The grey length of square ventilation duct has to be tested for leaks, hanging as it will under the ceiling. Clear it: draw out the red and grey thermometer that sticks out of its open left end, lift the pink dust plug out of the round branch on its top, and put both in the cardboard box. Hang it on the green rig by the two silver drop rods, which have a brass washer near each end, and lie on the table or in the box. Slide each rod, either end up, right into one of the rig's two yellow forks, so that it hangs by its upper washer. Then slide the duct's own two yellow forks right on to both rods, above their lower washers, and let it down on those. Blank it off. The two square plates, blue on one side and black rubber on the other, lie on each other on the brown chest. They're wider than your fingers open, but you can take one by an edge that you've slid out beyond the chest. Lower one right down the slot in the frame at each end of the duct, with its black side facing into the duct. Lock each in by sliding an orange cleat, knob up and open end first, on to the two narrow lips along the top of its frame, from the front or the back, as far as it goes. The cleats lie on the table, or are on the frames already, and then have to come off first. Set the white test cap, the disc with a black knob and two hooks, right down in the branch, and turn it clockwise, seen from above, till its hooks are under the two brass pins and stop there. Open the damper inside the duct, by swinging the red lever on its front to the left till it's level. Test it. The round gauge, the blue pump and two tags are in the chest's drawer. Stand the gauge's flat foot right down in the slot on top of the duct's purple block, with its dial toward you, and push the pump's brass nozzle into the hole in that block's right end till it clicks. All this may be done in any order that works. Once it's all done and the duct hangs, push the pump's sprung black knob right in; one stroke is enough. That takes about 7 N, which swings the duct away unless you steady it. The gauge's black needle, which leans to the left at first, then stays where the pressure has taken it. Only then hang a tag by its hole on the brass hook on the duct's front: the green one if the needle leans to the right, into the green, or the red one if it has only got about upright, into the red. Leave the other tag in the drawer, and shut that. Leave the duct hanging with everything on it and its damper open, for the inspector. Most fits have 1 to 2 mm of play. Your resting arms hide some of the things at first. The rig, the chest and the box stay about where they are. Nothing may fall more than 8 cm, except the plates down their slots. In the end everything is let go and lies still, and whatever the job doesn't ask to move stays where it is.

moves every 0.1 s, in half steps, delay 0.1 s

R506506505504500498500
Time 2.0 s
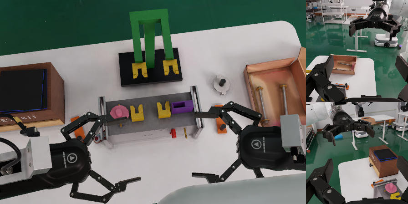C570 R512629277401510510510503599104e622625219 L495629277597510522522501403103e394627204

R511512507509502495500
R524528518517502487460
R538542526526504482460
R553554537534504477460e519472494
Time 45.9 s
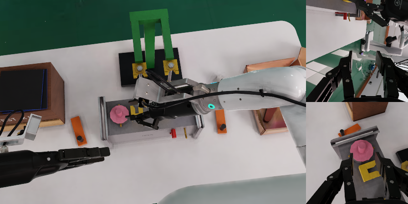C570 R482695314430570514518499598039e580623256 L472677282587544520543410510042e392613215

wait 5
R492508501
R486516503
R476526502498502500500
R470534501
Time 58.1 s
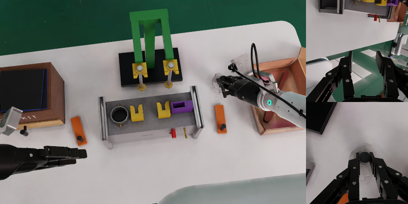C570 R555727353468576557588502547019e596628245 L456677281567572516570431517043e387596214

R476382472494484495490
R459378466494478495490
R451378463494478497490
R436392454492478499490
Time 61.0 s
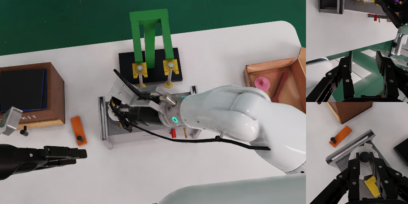C570 R473698316442576528543499590019e577620259 L456677281567572516570431517043e387596214

hold
R500504500
R500508500
R502514498
R502520496
R502516498
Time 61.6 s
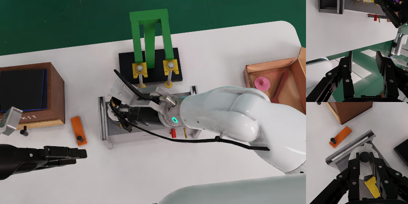C570 R473699316441576528543499590019e577620259 L456677281567572516570431517043e387596214

R502516498
R500516498e504496500
R500514498e506492503
R502510502
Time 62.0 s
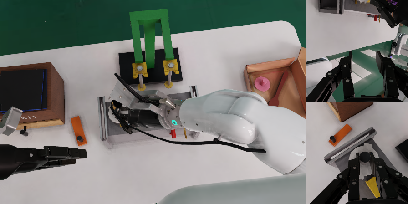C570 R473702316441576528542499591019e578621258 L456677281567572516570431517043e387596214

R502512502
R502512500
R502514500498498502490
R500516500496498502490
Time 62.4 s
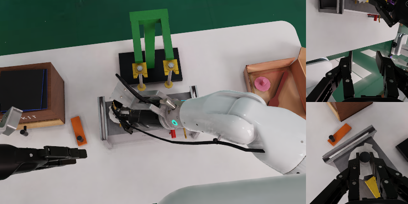C570 R473703316441576528542499591019e578621258 L456677281567572516570431517043e387596214

R500512500
R500504498
hold
hold
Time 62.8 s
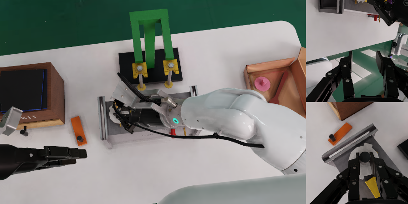C570 R473705316440576526542501591019e577621258 L456677281567572516570431517043e387596214

R502504498
R502504498
hold
R500502500500500500516 L501502506504504500500
R500502500500500500516 L501506510510508501500
R502502500500500500514 L508512523522516504495
R500500500500500500505 L511518533532522507495
R504486498 L514526541543528510500
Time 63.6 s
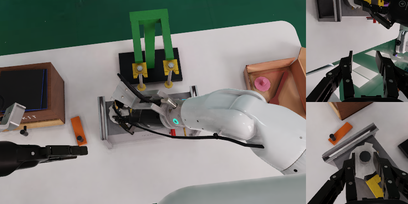C570 R473705316440576526542501591033e578621258 L457678285567572519573431501040e387597214

R508476497 L516532548551534513500
R518452498 L516536550553534515500
R526436496500500500500e533450513 L518536550553534517500
R553438497493496493500e528432519 L520538550551534519500
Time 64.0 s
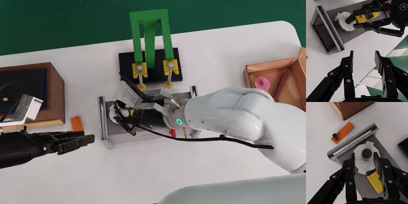C570 R475699314440576525542503591033e580618259 L460683296566569530574448457039e388602213

R578446499485494489500 L522538550550534521500
R604446509489500485500 L526538549548530520500
R619444515496504482500 L528538545544524522500
R627450517498504480500 L531538533532514519500
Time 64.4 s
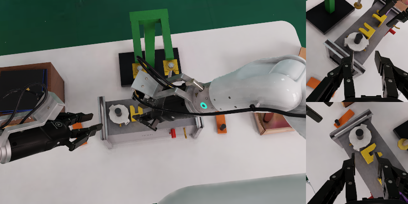C570 R492690312447583517539507592033e586605262 L463690308563566541566483426039e390609214

R623452517500504482500 L534532525525508516500
R601460513501504486500 L527526516513504509500
R583468512503504488500 L521520510
R554480507503502492500 L512512505
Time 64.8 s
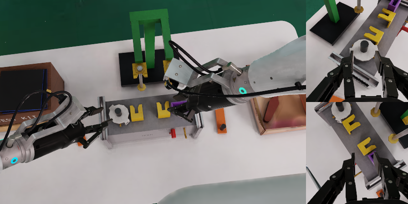C570 R514682314458589517542502591033e592595261 L468695313559565547562500422039e391613213

R534486505503502494500 L506506501
R516492501
R506496501
hold
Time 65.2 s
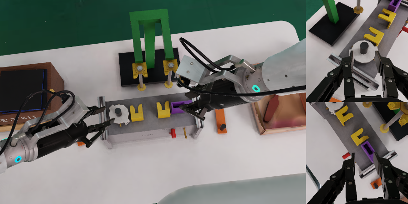C570 R519680314461590519543500590033e595592260 L469696313559565547562500422039e392614214

hold
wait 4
L506506505502500502500
L511512507
L523516510
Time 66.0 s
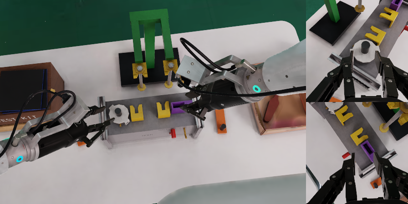C570 R520680314461590519543500590033e595592260 L469698314558566548563501422039e392614214

L527522514500502498500
L527522516
L527520512
L521514510
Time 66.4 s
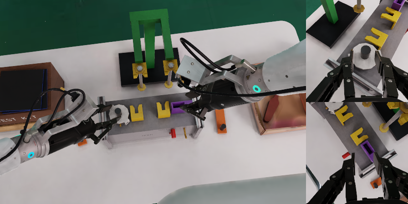C570 R520680314461590519543500590033e595592260 L474702317559565548562501422039e395617218

L515512507
L508506505
L504502502
L500500500500502500461
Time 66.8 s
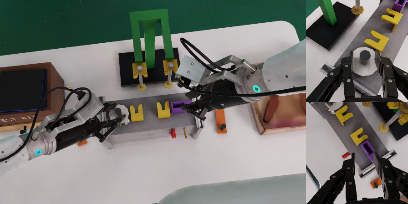C570 R520680314461590519543500590033e595592260 L476704318559565548562501422039e397619220

L502498500500502500461
L502498500500500500474
L500496502500500500483
L502496500500500500483
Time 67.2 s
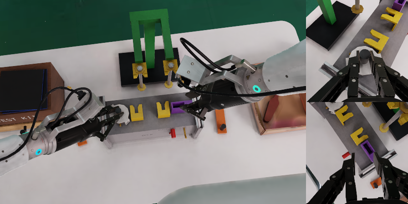C570 R520680314461590519543500590033e595592260 L476704318559565547562501421018e397619220

L502498500500500500483
hold
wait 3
L500502500500504500490
L500504500500508500490
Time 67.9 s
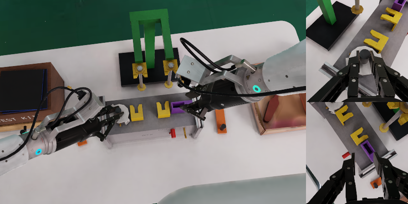C570 R520680314461590519543500590033e595592260 L476704318559565547561501421018e398619221

L502502500500516500490
L502502498500522500490
L504502498498522498490
L504500500498522498490
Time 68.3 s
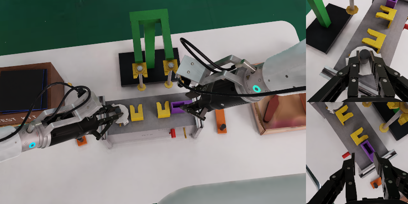C570 R520680314461590519543500590033e595592260 L476704318566565538549502413018e403619228

L506500501498518500490
L506500501498514500490
L504500500500508500490
L506500501
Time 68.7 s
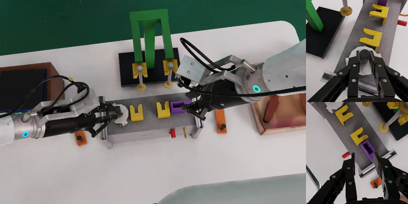C570 R520680314461590519543500590033e595592260 L476704318569565531541501409018e411618237

hold
hold
hold
hold
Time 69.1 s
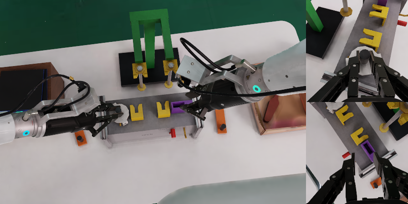C570 R520680314461590519543500590033e595592260 L476704318569565531540501409018e412618238

L500500498500502500516
L500500498500502500516
L502500498500500500514
hold
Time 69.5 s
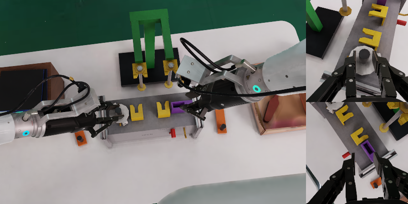C570 R520680314461590519543500590033e595592260 L477704318569565531540501408032e412618238

L494500499
L496500502
hold
L502498500498496504500
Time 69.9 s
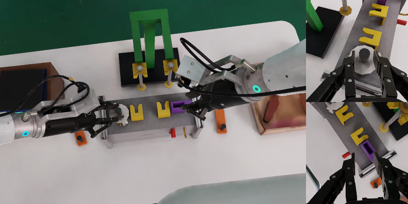C570 R520680314461590519543500590033e595592260 L476704318569565531540501408033e410618237

L502498500493490507500
L494500501491482515500
L488502501488478521500
L490492505488476525500
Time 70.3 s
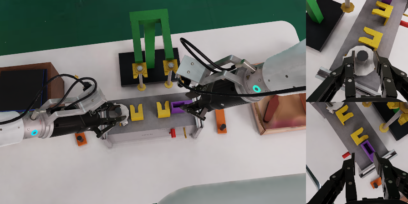C570 R520680314461590519543500590033e595592260 L477705317559574532552496415033e406613235

L489492509486472527500
L493492509485474529500
L499492508485476529500
L503492506486478527500
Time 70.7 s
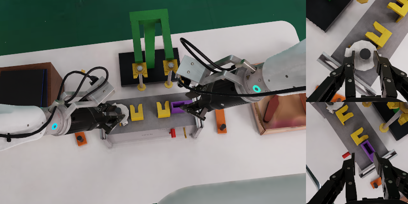C570 R520680314461590519543500590033e595592260 L475705317540586532569495428033e407604239

L507492507486478525500
L512492505490486519500
L514492505495494514500
L506498503497496506500
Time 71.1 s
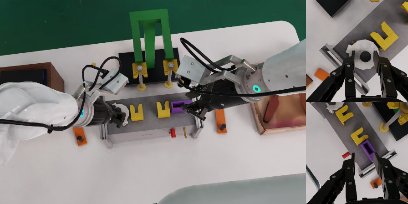C570 R520680314461590519543500590033e595592260 L475705318522593528580500440033e418596249

hold
L500500500500500500466
L498500500500500500466
L498500500500500500479
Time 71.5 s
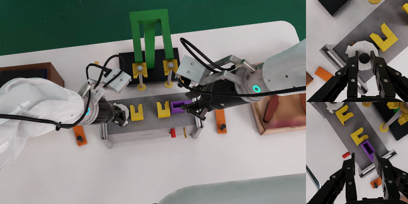C570 R520680314461590519543500590033e595592260 L475705318520594528580501440020e420595251

L500500500500500500483
L500500500500500500483
L500500500500500500483
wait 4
L500500500500506500490
L500502500500514500490
L500502500500524500490
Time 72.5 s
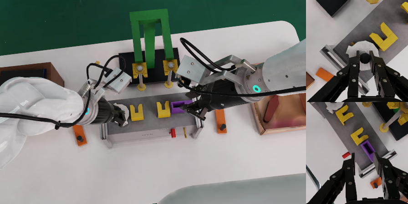C570 R520680314461590519543500590033e595592260 L475705318521594527578501437018e420595251

L500502500498534500490
L500502498498536500490
L502500498498534498490
L502500498498534498490
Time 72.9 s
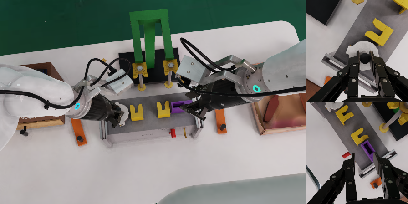C570 R520680314461590519543500590033e595592260 L475704318527594521558501419018e422596252

L502502500498532500490
L504502498498524500490
L504502498498514500490
L504500496498506500490
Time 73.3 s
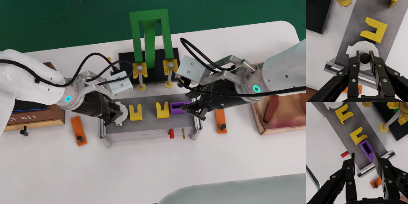C570 R520680314461590519543500590033e595592260 L475705318531594514540501408018e428597254

L506500497
L504500496
L504500496
L504500496
L504500496
L504500498
L504500498
hold
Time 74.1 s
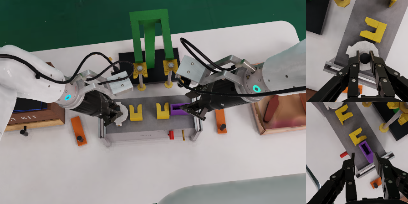C570 R520680314461590519543500590033e595592260 L475705318531594513539500408018e430597255

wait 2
L502500500500500500516
L502500500500500500516
L500500500500500500514
L494500501
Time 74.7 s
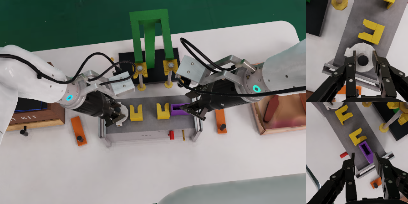C570 R520680314461590519543500590033e595592260 L476704318531594513538500408032e430596255

L492488501
L490476501
L486448501
L482426500
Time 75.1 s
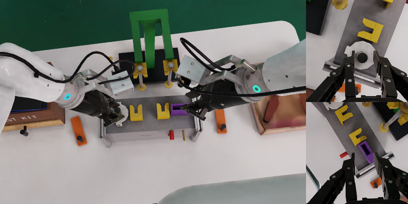C570 R520680314461590519543500590033e595592260 L475700317531594512538499408033e427594254

L455428508504488502466
L432442514506476503466
L398462519508466505478
L379474525508458505500
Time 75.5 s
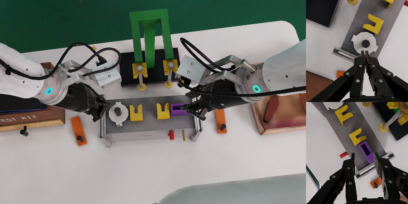C570 R520680314461590519543500590033e595592260 L467689317528594517549501413001e420588251

L371484527508456503500
L373490527506454501500
L373494527506454501500
L377496527508456501500
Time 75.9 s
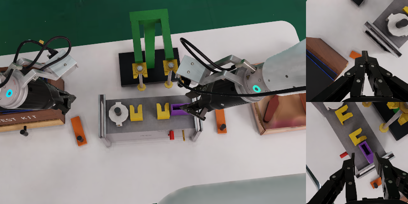C570 R520680314461590519543500590033e595592260 L440687323519594530577505436000e407586242

L379498525508456499500
L377502523508456499500
L377506523508456497500
L378506521510456497500
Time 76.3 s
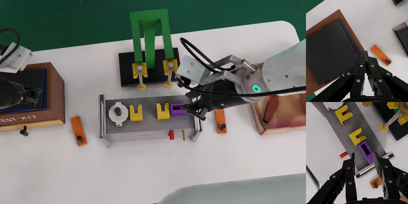C570 R520680314461590519543500590033e595592260 L417686328509591540593506464000e400587235

L376510521510454495500
L380514521510456495500
L384520520510460495500
L394524519511464493500
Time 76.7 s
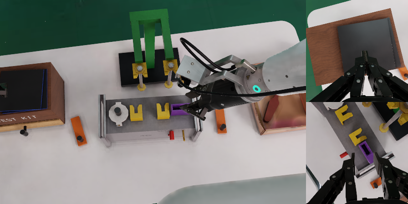C570 R520680314461590519543500590033e595592260 L393689333499588548600504494000e397591231

L419536513507472495500
L443546509504480496500
L475540506502490498500e506534503
L492532501
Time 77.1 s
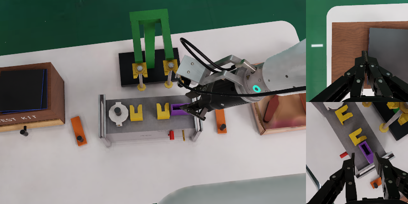C570 R520680314461590519543500590033e595592260 L381695336494586551600501509000e397595230

L500520496
L500508498
hold
hold
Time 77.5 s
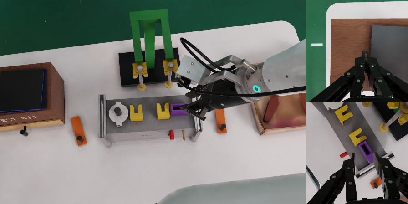C570 R520680314461590519543500590033e595592260 L380698335494586551599501510000e398598231

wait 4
L498512502
L498524504
L500536502
L502538500
L504530498
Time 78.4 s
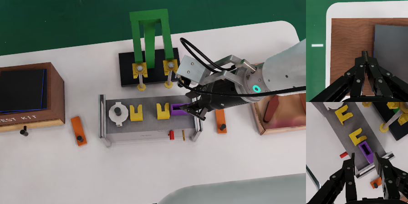C570 R520680314461590519543500590033e595592260 L380703336494586551599501510000e399600232

L504520498
L510508501
L516504501
L528502501
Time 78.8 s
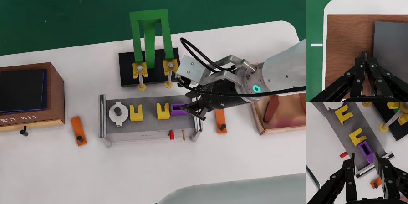C570 R520680314461590519543500590033e595592260 L381706336494586551599501511000e399602232

L534502501
L538502501
L538502501
L540502502
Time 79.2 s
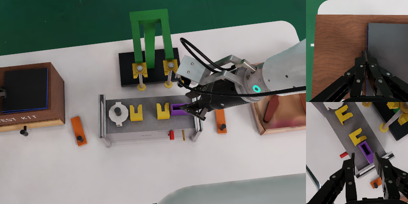C570 R520680314461590519543500590033e595592260 L388706337494586551599501511000e399602232

L542502502
L538502501
L532502501
L518502500
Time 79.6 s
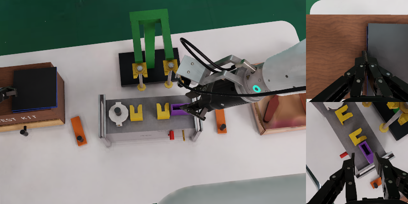C570 R520680314461590519543500590033e595592260 L394706338494586551599501511000e399601232

L508502499
L502502498
L502502498
L502502498
L502502496
L502502498
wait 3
L498498498
L496494498
L496490498
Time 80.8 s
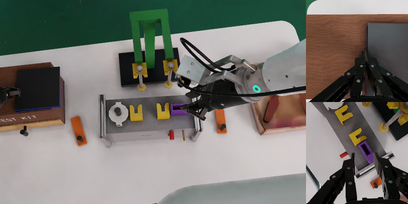C570 R520680314461590519543500590033e595592260 L396706337494586551600501510000e400601233

L496488500
L498490502
L498494504
L506496505
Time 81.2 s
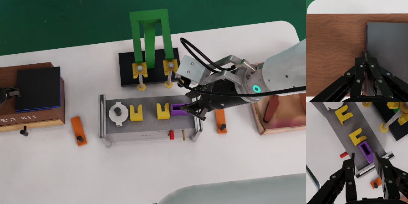C570 R520680314461590519543500590033e595592260 L396705337494586551600501510000e399600233

L512496505
L522496506
L526496506
L524496506
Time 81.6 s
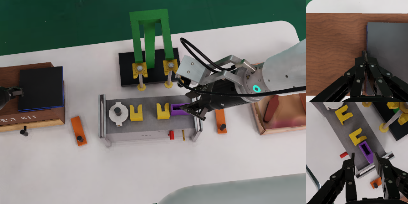C570 R520680314461590519543500590033e595592260 L400705337494586550599501511000e400600233

L519496508
L511496507
L506496505
L500496504
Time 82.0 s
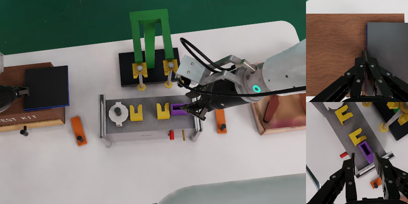C570 R520680314461590519543500590033e595592260 L403705338494586550599501510000e400600234

L498496504
L498496504
L498496504
L498496502
L498496502
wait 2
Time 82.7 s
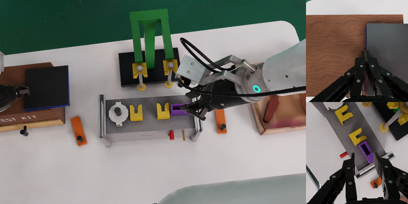C570 R520680314461590519543500590033e595592260 L402704338494586551599501510000e400600234

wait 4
L494496501
L488492501
L493480505
L501472510
L521476530502500498500
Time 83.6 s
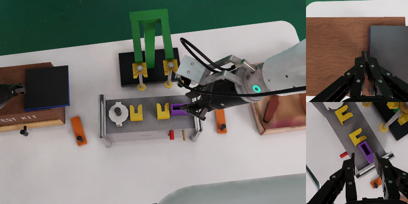C570 R520680314461590519543500590034e595592260 L401702339494586551599501510000e401599235

L538484544504500498500
L559494560506500501500
L570498575506502501500
L572504571506504501500
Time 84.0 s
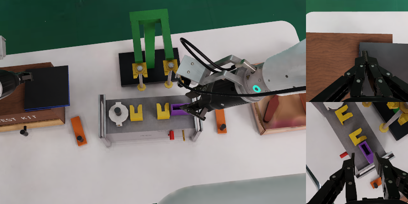C570 R520680314461590519543500590034e595592260 L407699348493584553599501512000e406599240

L567506564506502499500
L546518542
L530528523
L518530506
